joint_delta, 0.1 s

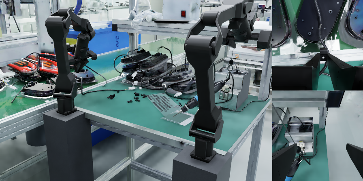R joints 0 69 75 -45 1 0, 349 -315 291, 78 -2 -62, -2 -100 0, 85. L joints 24 82 61 -59 -18 -59, 230 468 110, 3 35 -94, 100 -9 0, 10. Camera -777 -592 489, 78 54 -32, 57 -82 0

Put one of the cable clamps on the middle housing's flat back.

L632513516552546703496
